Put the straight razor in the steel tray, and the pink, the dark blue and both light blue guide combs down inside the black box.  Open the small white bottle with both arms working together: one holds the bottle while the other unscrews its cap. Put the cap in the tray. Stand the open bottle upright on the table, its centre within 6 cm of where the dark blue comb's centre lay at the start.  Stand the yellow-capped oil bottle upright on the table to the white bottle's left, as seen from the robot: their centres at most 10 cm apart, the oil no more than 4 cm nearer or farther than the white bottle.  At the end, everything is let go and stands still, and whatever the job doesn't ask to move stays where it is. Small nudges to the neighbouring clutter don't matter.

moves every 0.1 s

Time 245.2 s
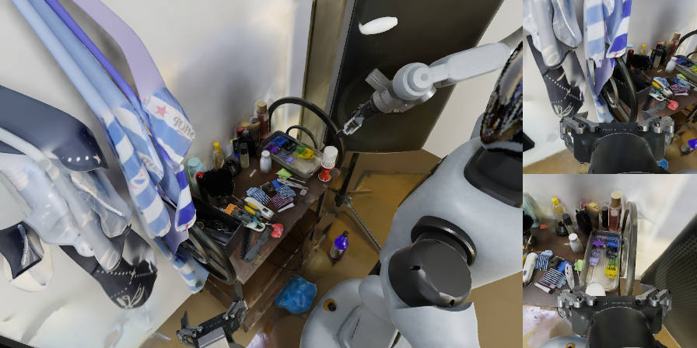C550 R567677444455583532557499582102e687598444 L469675304468561573591498541102e573640208

R495501496499498499460
R490502493499496498460
R488503493499495497460
R489503493498495497460
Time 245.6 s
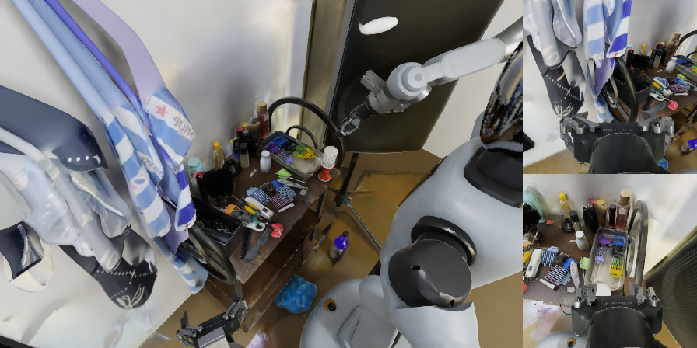C550 R563678441456585528552499586055e682594445 L469675304468561573591498541102e573640208

R489503493498495497470
R488503493498496497483e479477501
R490502494499497497495e481477499
R491502497500496497500
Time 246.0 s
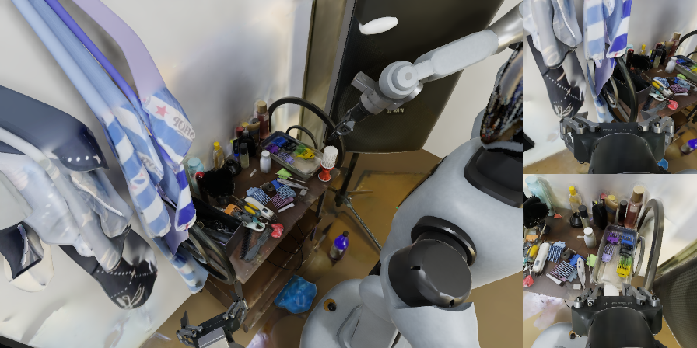C550 R559679438458588523546499589032e674587446 L469675304468561573591498541102e573640208

R489504494499495498500
R489504494498495497500
R489504493498495497500e478480497
R488504494499496497500e477477496
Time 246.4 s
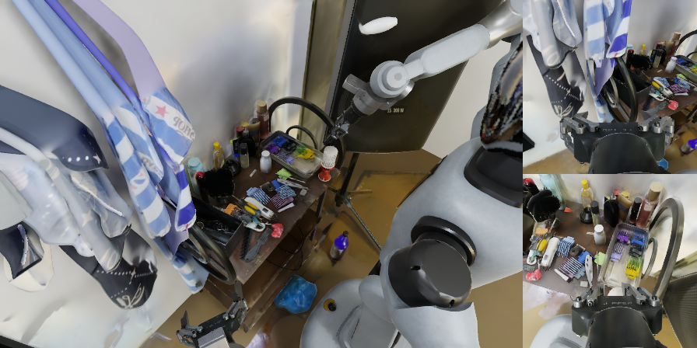C550 R554681434460590518539500592032e667582446 L469675304468561573591498541102e573640208

R489504496499496497500
R492502497499497498500
R493504497499497498500e484487496
R491507494499496497500e479483495
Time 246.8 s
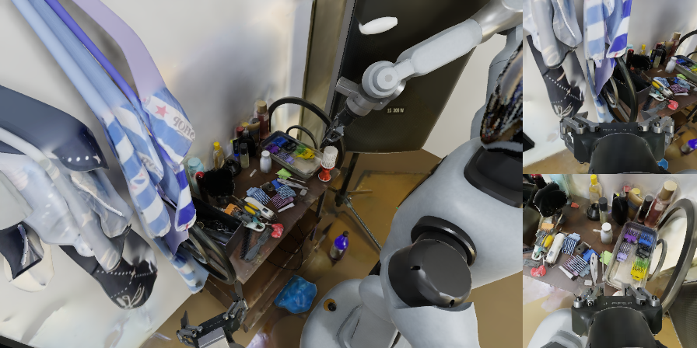C550 R551683431462591514534500594032e659577445 L469675304468561573591498541102e573640208

R491508497499496497500
R490508496498495497500
R490509495498495497500e476487495
R489508494499496498500e475483491
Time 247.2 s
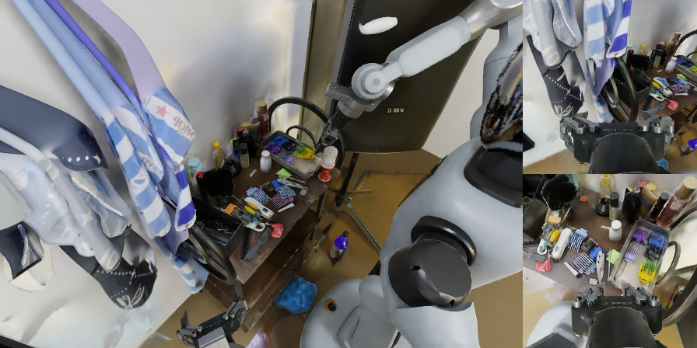C550 R547686428465593508527502596032e650573444 L469675304468561573591498541102e573640208

R492509498
R493511498500500498500
R494513497e478492495
R492512497e478490493
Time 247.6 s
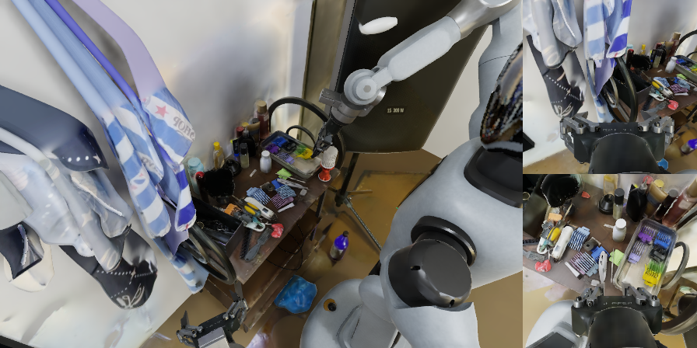C550 R544691427466594508526501596032e642570443 L469675304468561573591498541102e573640208

R494512498
R494513497500500498500
R494514496
R493511497
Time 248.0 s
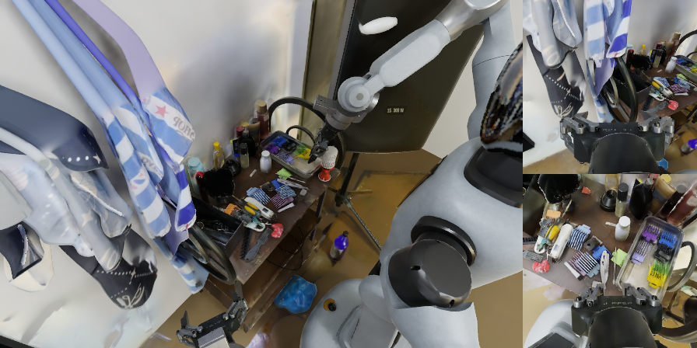C550 R541696425468594508526501597032e634570442 L469675304468561573591498541102e573640208

R495511498e483497495
R496513498500500499500e482497495
R497514499
R496514499499501499500
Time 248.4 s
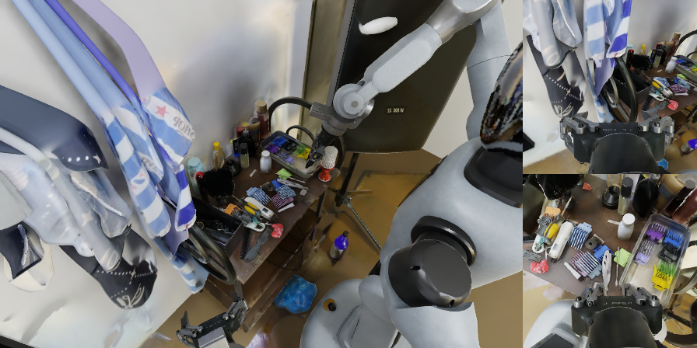C550 R540701424469595508526501597032e628570441 L469675304468561573591498541102e573640208

R496515499
R496515499500500499500
R497514498
R496513499500500499500
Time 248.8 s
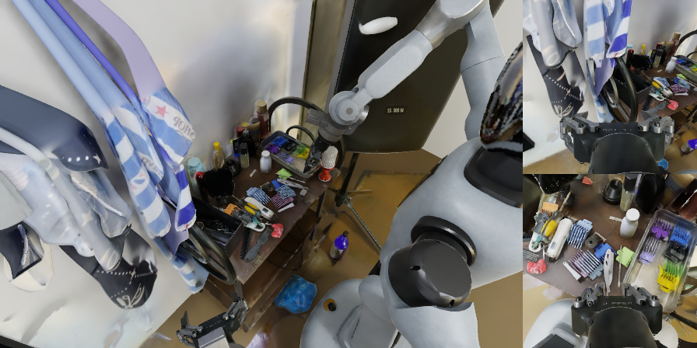C550 R538706423470595507526501597032e623573442 L469675304468561573591498541102e573640208

R496512499
R496511500
R497510500500500499500
R498509500
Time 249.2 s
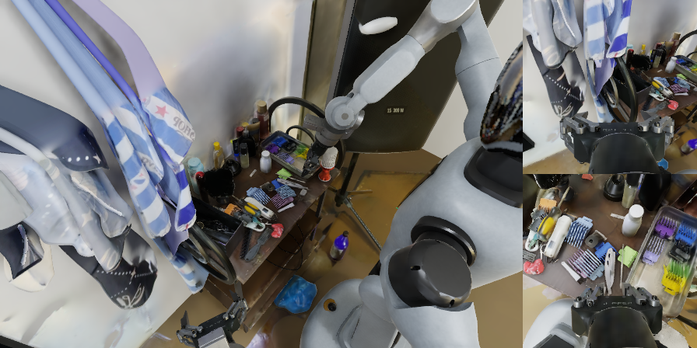C550 R537711423471596507526501597032e619575443 L469675304468561573591498541102e573640208

R498508500
R498507499
R498507500
R498506500500500499500
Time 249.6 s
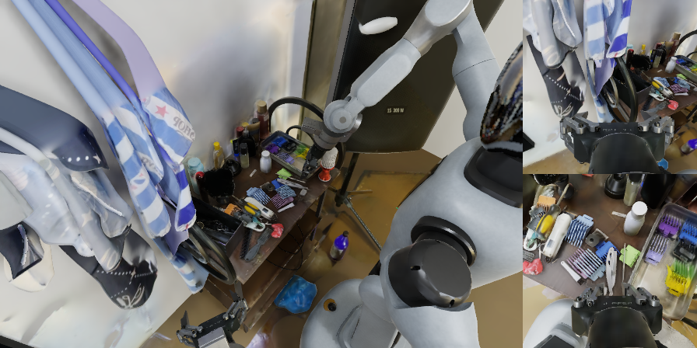C550 R536713422472596507526501597032e617577443 L469675304468561573591498541102e573640208

R498505501
R498505501
R498505500
R498505499
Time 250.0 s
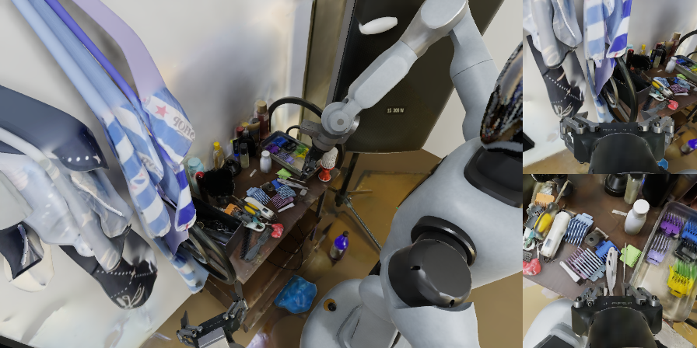C550 R536715422472596506526501597032e615579443 L469675304468561573591498541102e573640208

R498505500e499509505
R498505500e500510506
R498505500
R498504500500501499500
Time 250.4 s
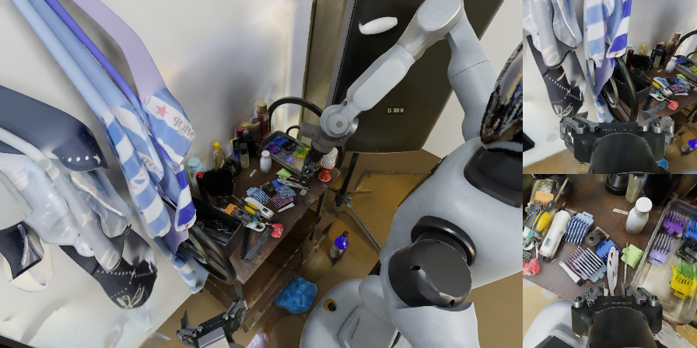C550 R535717421473596507526501597032e615581444 L469675304468561573591498541102e573640208

R498504500
R498504499
R499504500
R499502501e502505504
